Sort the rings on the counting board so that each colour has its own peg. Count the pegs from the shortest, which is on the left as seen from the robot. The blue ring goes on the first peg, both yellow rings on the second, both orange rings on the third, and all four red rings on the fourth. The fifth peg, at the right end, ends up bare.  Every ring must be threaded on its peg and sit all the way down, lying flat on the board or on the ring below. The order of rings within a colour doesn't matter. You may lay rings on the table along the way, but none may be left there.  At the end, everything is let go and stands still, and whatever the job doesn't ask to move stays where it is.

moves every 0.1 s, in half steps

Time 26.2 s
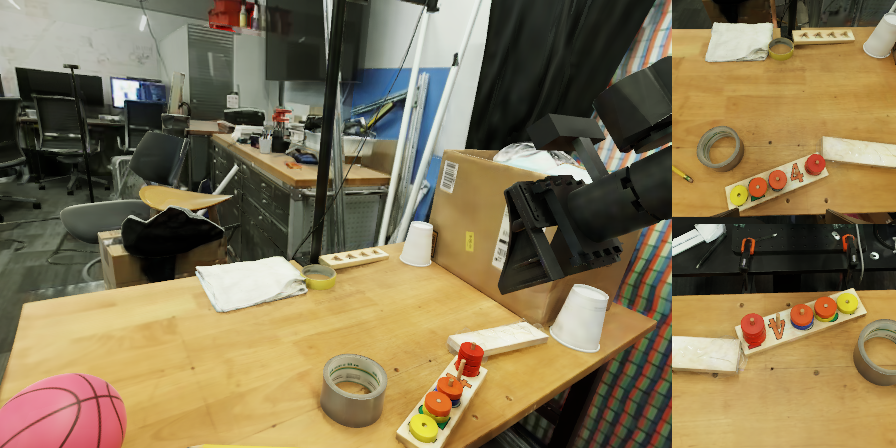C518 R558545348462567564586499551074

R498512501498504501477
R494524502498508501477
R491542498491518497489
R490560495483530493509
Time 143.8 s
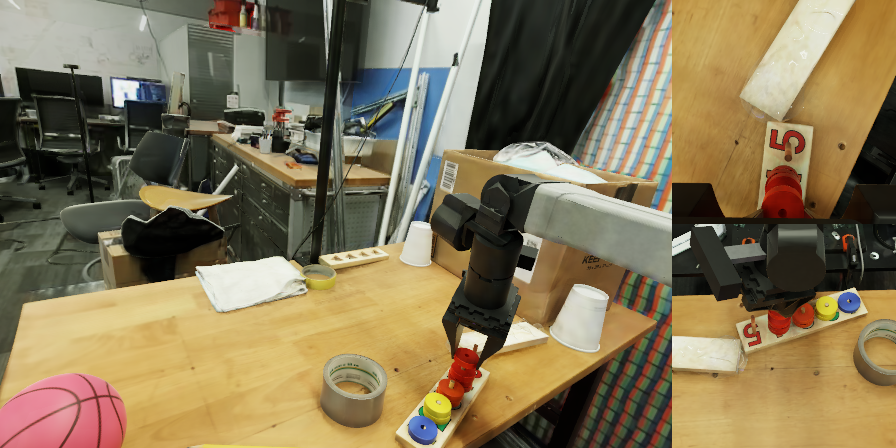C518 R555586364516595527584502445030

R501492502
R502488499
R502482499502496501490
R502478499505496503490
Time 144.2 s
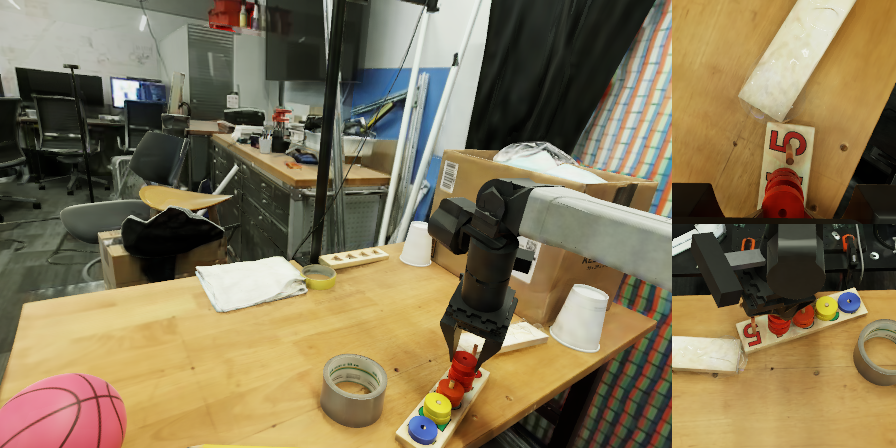C518 R555587364516595526584501445030

R502478499505496503490
R502478499505496503490
R502478499505496503490
R502478499505496503490
R502478499505498503490
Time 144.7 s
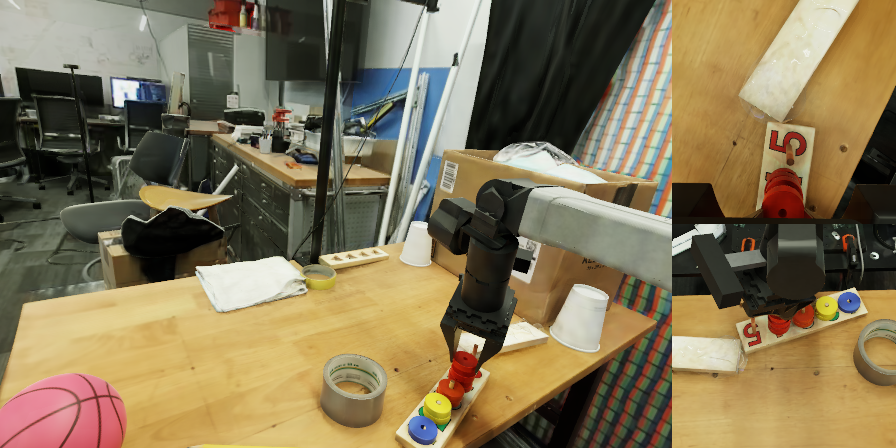C518 R555587364516595526585500447030

R500478500505498503490
R500480500506500505490
R502480499505500503490
R502484499
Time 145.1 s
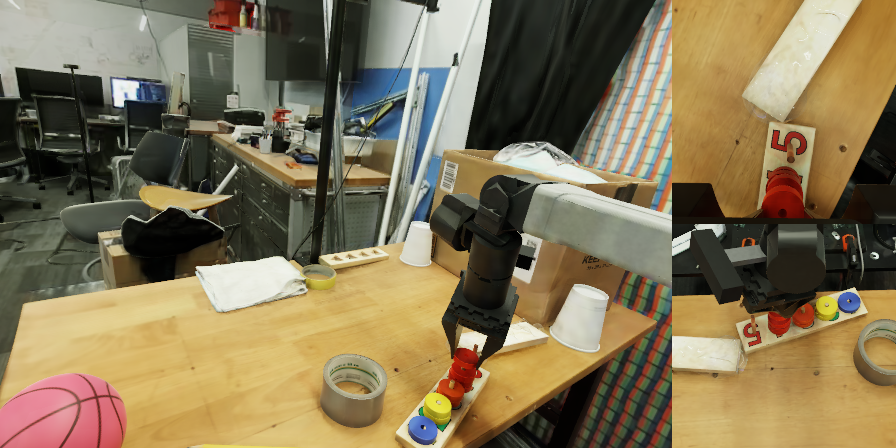C518 R556585364515595528585502447030

R502492499
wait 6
R500504500
R500506500
R500512500498498499490
R500518500495498497490
R501524502493498496490
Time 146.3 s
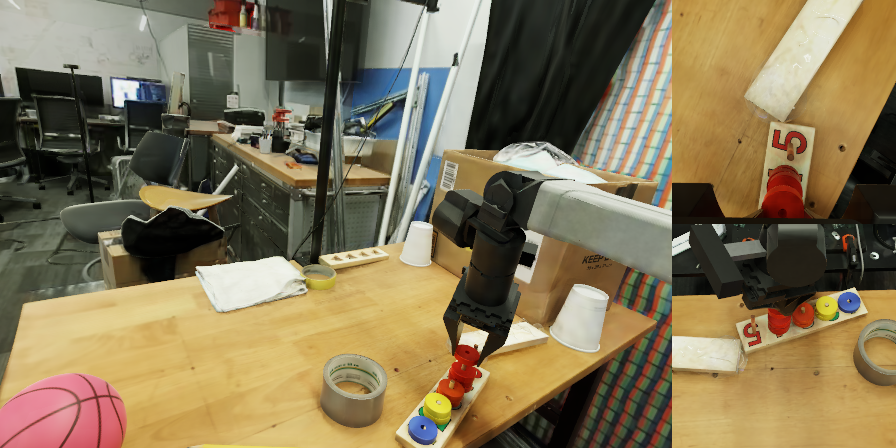C518 R556584364515595529585503448030

R499530502493500496490
R499534502492500494490
R499536502490500495490
R499536502490500495490
R499536502490500495490
R499536502490500495490
R499534502492500494490
R499530502493500496490
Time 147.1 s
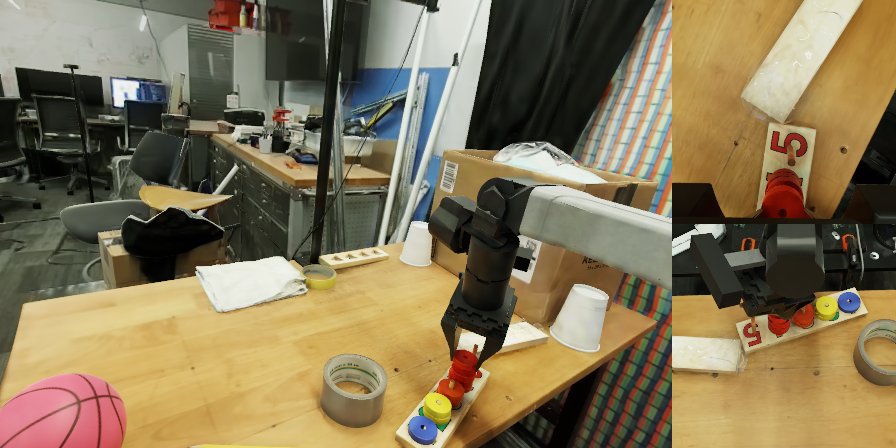C518 R555587364516595526585500448030

R498516501
R500506500
hold
hold
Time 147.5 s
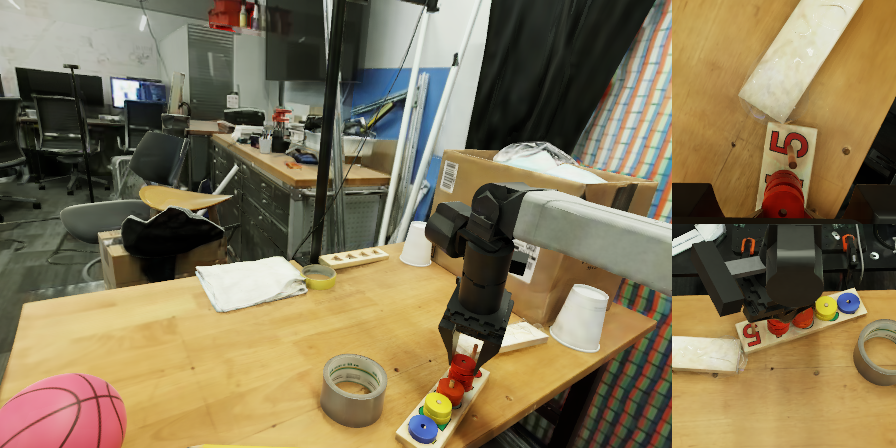C518 R555589364517595525585499448030

R499480498505500503521
R501462498510500505521
R501446498515500508516
R501430498518500511500
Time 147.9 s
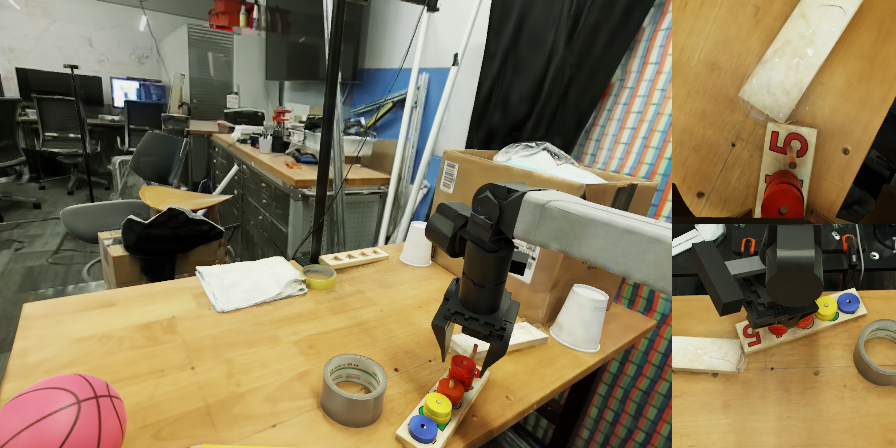C518 R555589364517595525585499448052

R501416498522500512500
R499408498525500513500
R500416500522500512500
R499428498520500511500
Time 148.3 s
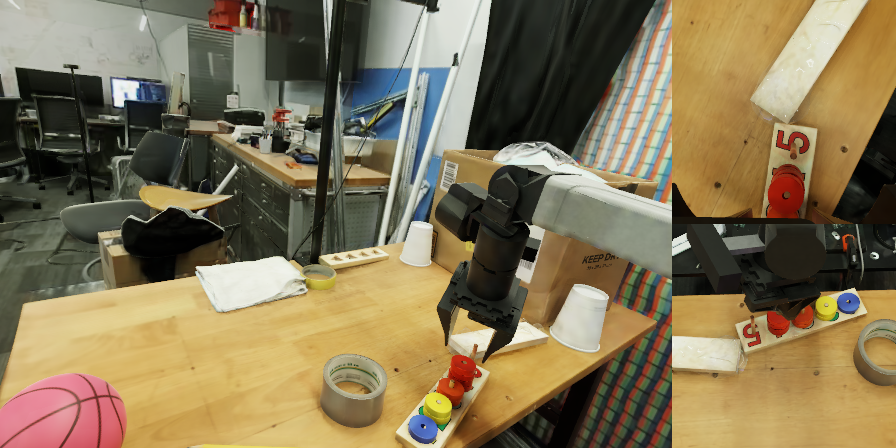C518 R555581365513594531585506448051

R501446496515500508500
R501456496510500505500
R501460496510500505500
R501460496510500505500
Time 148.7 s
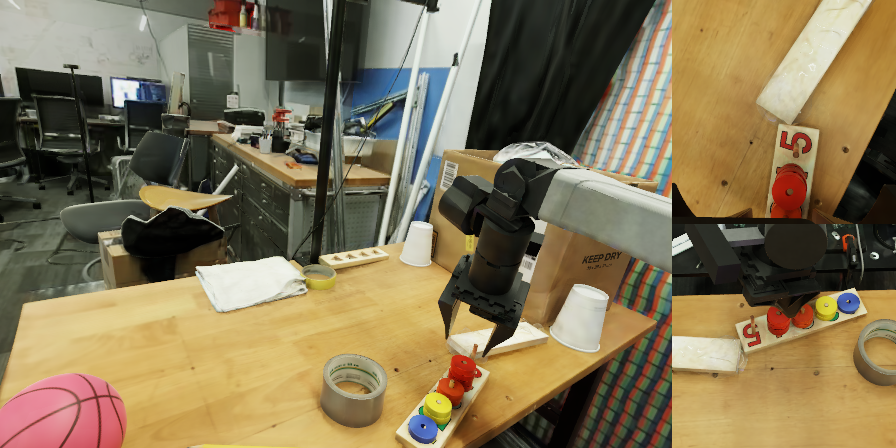C518 R555580365512594533585508448051

R502466493507500504500
R502466493507500504500
R502466493507500504500
R502470493507500504500
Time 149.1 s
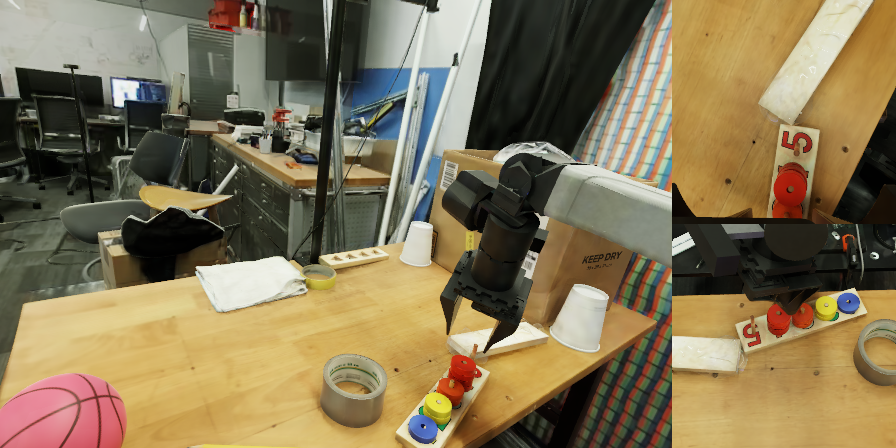C518 R555577365510593536585511448051

R502482493
R501496496
R499510498
R500514500
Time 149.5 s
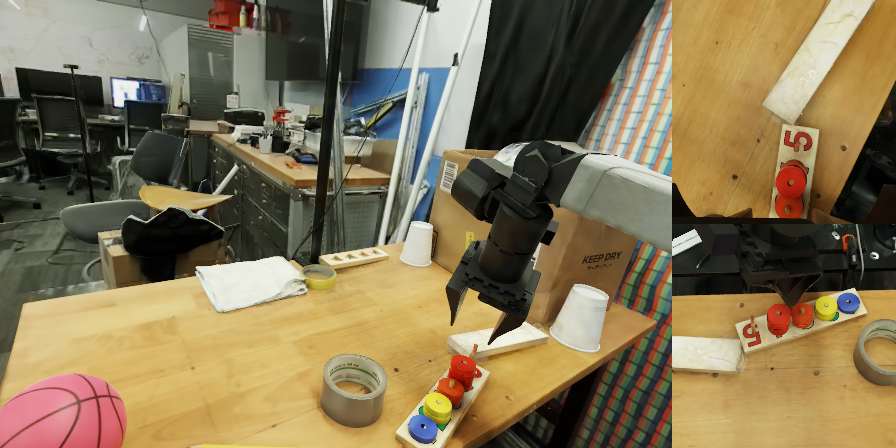C518 R555573364509592538585514448051

R500514500
R500514500
R500514500
R502514499
R502514499
R500514500
R500512500
R500512500
R502512499
R502510499
R502506499
